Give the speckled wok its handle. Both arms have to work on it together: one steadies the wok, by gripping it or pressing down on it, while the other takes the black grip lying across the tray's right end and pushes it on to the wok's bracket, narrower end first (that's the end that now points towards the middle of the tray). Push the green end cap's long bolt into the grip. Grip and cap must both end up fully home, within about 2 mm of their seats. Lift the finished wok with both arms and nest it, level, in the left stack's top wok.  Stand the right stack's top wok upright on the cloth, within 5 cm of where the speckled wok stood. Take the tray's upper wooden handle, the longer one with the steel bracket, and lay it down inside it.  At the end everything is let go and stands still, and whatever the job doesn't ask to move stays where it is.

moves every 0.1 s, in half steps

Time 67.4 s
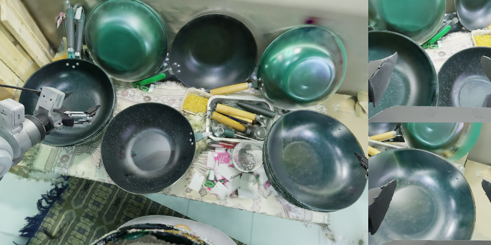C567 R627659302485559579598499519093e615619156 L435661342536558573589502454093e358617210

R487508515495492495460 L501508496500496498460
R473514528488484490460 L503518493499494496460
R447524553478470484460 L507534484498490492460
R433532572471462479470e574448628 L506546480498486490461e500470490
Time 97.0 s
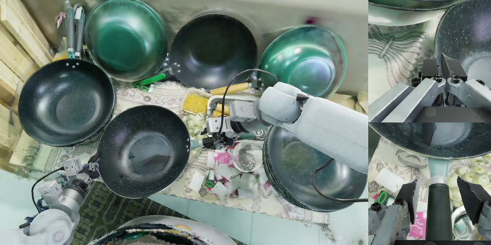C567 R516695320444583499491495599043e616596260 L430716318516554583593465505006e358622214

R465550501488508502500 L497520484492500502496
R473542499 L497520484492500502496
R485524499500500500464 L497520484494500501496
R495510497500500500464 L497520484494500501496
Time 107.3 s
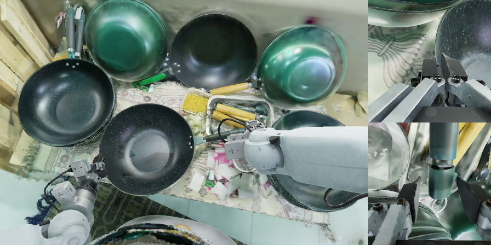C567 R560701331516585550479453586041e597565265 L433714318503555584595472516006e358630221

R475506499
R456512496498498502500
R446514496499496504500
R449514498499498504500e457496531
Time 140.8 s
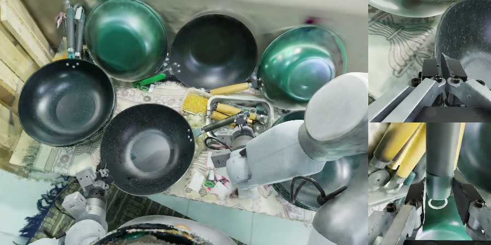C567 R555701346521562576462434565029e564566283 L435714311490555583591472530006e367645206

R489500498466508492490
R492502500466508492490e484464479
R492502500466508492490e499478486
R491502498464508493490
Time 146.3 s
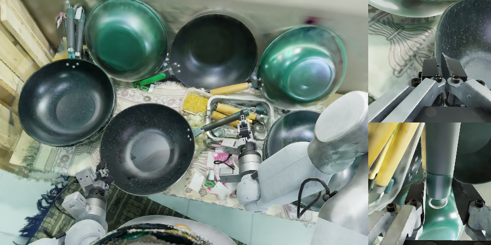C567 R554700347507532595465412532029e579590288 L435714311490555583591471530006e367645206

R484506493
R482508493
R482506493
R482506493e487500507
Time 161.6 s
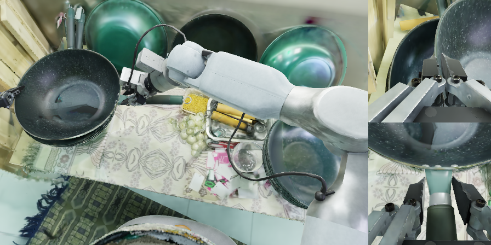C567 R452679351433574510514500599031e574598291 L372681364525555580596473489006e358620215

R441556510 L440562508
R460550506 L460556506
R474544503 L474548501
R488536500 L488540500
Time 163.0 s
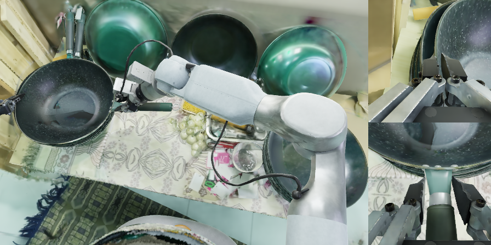C567 R445692352433574509514500599031e566609294 L365695365525555580595472489006e356617222

hold
hold
R500502498500500500515 L500502498498502500514
R500502498500500500515 L500504500498502500513
R502502498500500500512 L500504500500500500510
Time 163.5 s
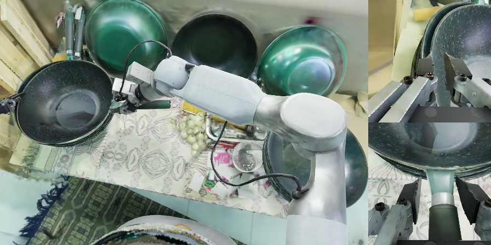C567 R445692352433573509513500599041e566609294 L364695365525555580595472489015e356617222

R506504501 L504506497
R506504501 L501504496
R505504503 L501504496
R504504501 L501504496
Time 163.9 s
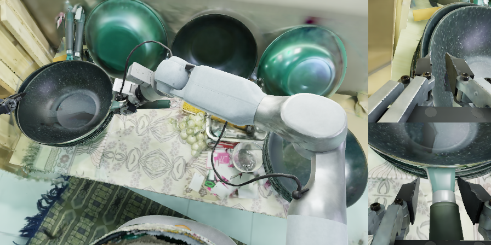C567 R445692352433573509514500599044e566609294 L365695365525555580595472489016e356617222

L499504496
L500504498
hold
hold
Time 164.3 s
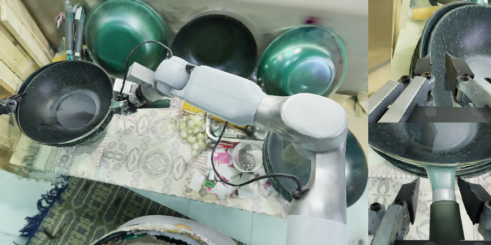C567 R445693352433573510514500599044e566609294 L365695365526555580595472489016e356617222

hold
hold
R498496502499500496500 L498490500
R499494504498500492500 L496480501
R495490505501500494500 L495466503
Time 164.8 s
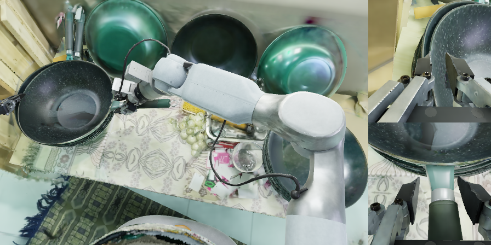C567 R445692352435576509514500599044e565608294 L364694364525556579595472490017e356617221

R495490505501500496500 L497454507
R496494503499500496492 L499456506
R498496500500500498492 L499462506
R498498500500500500466 L501476504
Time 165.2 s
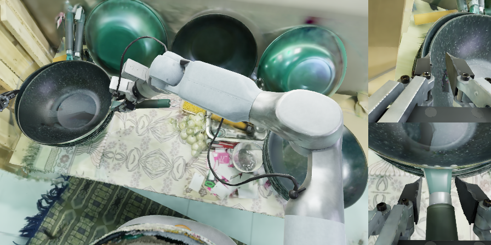C567 R445692353437577509514499599034e563607295 L363688364525556579595472490017e357618219

R498498500500500500470 L503484505
R498498500500500500478 L505492503
R500498500500500500478 L503492505
R500498500500500500478 L503490505
L503490504
L503492504
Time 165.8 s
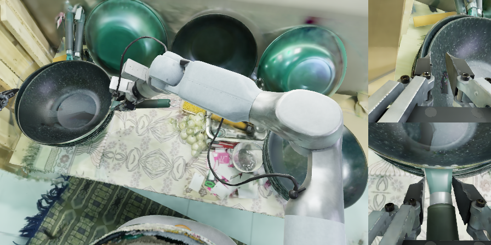C567 R445692353437577509514499599031e563607295 L363687365525556579595472489017e357618219

L502496502
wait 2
R498502500501500504490
R496506501
R494508501499500506490
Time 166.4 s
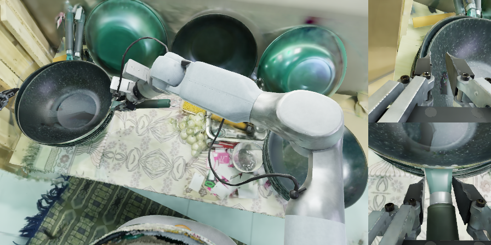C567 R445692353436576509514500599031e564607295 L363686365525555579595472489017e357618219

R492510502500500508490
R500500500500500500490
R500500500500500500490
hold
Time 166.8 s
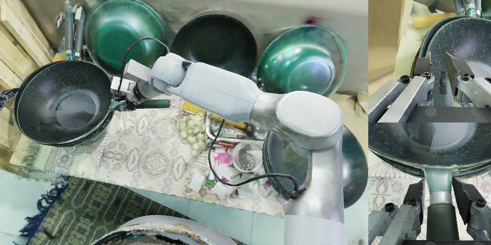C567 R445692353435575509514500599031e564608295 L363686365525555579595472489017e357618219

hold
hold
hold
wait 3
R500500500500500500514
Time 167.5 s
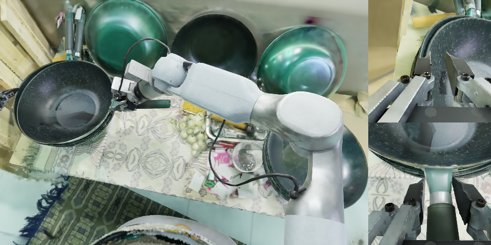C567 R445693353434575509514500599031e564609295 L363686365525555579595472489017e357618219

R500500500500500500514
R500500500500500500512
R500500500500500500505
hold
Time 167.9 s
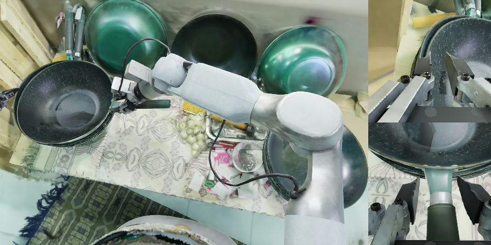C567 R445693353434575509514500599043e564609294 L363686365525555579595472489017e357618219

hold
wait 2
R510484498 L516488507498502500500
R522468498 L529478515498504500500
R544438495 L560456527500510500500
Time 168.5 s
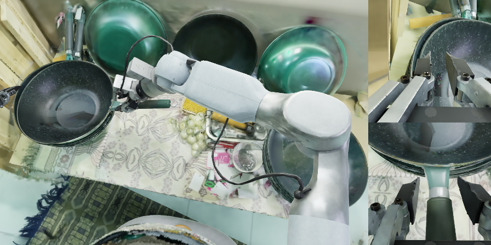C567 R448688353434575509514500599044e568605293 L367684366527556578595472488017e356618220

R561418490502498498500 L582440535498514500500
R582404484506494491500 L613432535498518502500
R593400477510492488500 L630436527500518502500
R607412473513490483482 L644458506498518502513
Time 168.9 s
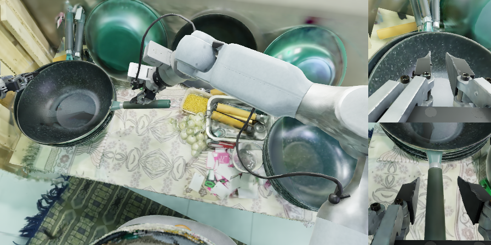C567 R465669350439578511510494599041e581591286 L389672372534558574594473478018e356616226

R618428467515490481482 L647476491498520502513e497480527
R627458461516488478487 L654484484498520500510e498476531
R634484455518486476500e564424424 L649490481496518503500
R635504451517486474500e560432421 L651490478496520503500
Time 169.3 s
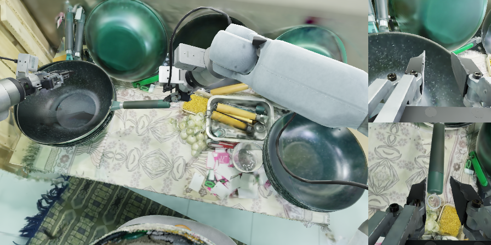C567 R492662343451585517499480598026e596576272 L419669369542560568591473467030e356613233

R637512450517486472500 L653490478498520502500
R635516449517486474500 L649490479498520502500
R633514449518486476500 L651488478496520503500
R632514447516486477500 L647488479498518502500
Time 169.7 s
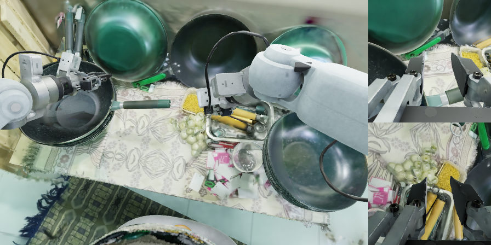C567 R521664335466590525484468593026e608569255 L449667365550562561586473457030e357610247

R632514445516486477500 L647488479498518502500
R630514444516488477500 L644496476498516502500
R629516442514488479500 L646496477498516502500
R626518438513488481500 L645504471498516502500
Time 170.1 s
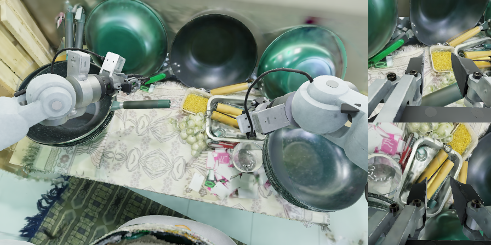C567 R549667325479591534469460586026e620571233 L479666361555563555581474448030e364605267

R626520436513490481500 L641506472498514502500
R619522434511492484500 L640512468496514501500
R617522432510494488500 L641512472498512500500
R615522430510494490500e538660350 L637518473498510502500
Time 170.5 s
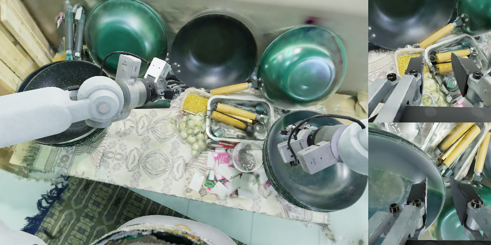C567 R576671312489590542457458580026e629589205 L508668355559564549577473442030e379601289

R612524429509494492500e515720350 L637518471498512502500
R607524432509494494500 L637518473500510502500
R614520435511496492500 L636518477500508502500
R612520435511496492500e423674401 L637520473498510502500
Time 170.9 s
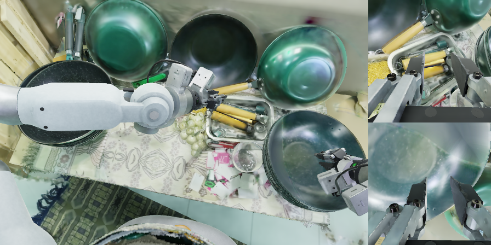C567 R601676298494588546448457574026e625630179 L537672348562565543572474436030e402601307

R616520436511496492500e419620412 L636518477498510500500
R622522435511498492500 L636522477498508500500
R625524432510498490500 L635528480498508502500
R614540435509498492500e464424401 L622546478
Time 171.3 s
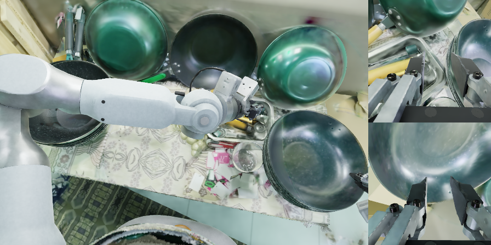C567 R625681285498584554442455568026e611645163 L566677342565566538568473432030e428605316

R604556439507500495500e495318393 L611564482
R576578442499496494500e503344432 L580570484e587558505
R553592449495498497500e500410467 L558564486e563554500
R519576472494502501500 L529550494
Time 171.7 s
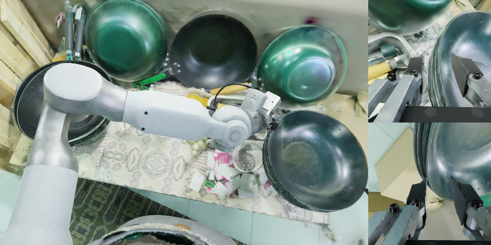C567 R638695277501583555440456567026e610624151 L581690338564566538568473432030e445615318

R493550497 L515542493
R491524504e511476506 L502524500
R495508503e509476504 L502510500
hold
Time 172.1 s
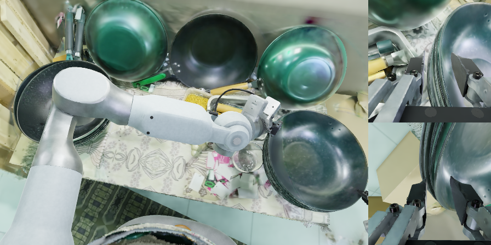C567 R637699277500584555441456567026e611621151 L582694337564567538568473432030e447617317

hold
hold
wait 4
R502502498500500500486 L503502495500502500483
R503504495500500500486 L507504493500502500483
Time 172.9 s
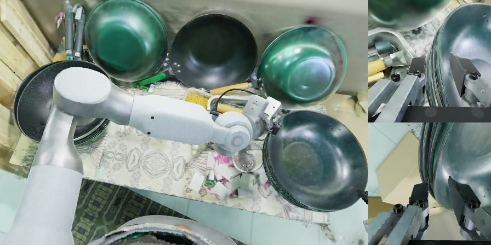C567 R637699277500583555441456567019e611620152 L583694337564566538568473432022e447617317

R503504495500500500485e507468503 L503506495500500500482
R501504496498500500492e509458504 L502504498500500500490
R501502496
hold
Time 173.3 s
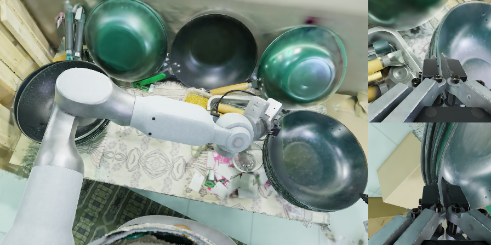C567 R637700277500584555441456567006e612616152 L583695336565566538568473431006e448618317

hold
hold
hold
hold
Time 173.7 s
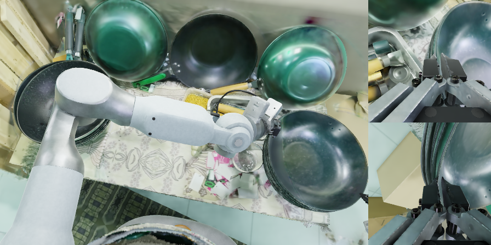C567 R637700276500584555441456567006e612616152 L583695336565566538568473431005e448618317

hold
hold
hold
L496502503500500500506
R502502500 L495502503500500500506
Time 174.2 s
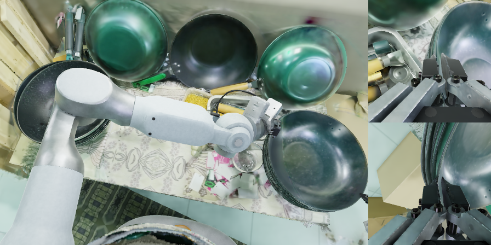C567 R637700276500584554441456567006e612615152 L583695336565566538568473431008e448618317

L496508501500500500505
R500502500e507468505 L498512498
Re507462507 L500510498
L500506500
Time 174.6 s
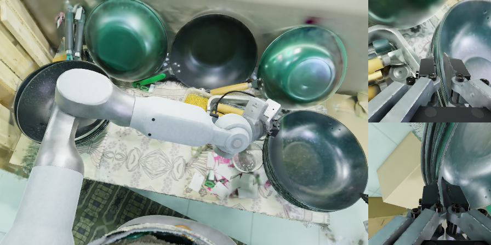C567 R637700277500584554441456567006e613612153 L583696336565566538567473431011e448618317

hold
hold
hold
hold
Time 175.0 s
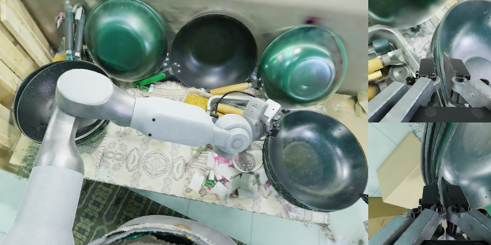C567 R637700277500584555441456567006e613611153 L583696336565566538567473431011e448619317

hold
hold
hold
hold
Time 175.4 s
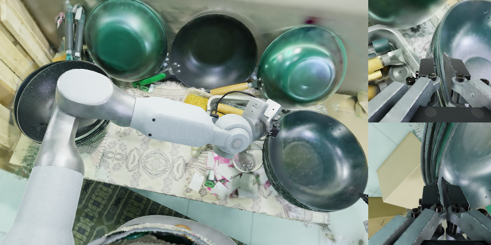C567 R637700277500584555441456567006e614611153 L583696336565566538567473431011e448619317

R498502500 L502500498
R498502502 L505498493
L505498495500500500495
Re503488504 L503498495500500500495
Re502488502 L504496497
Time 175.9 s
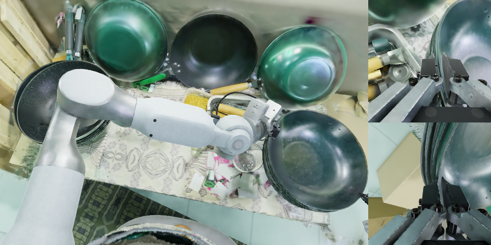C567 R637700277500584554441456568006e614610154 L583696336564566538568474432009e449619317

L504496497
L504496497
L504496497
L502496498
L502496498
hold
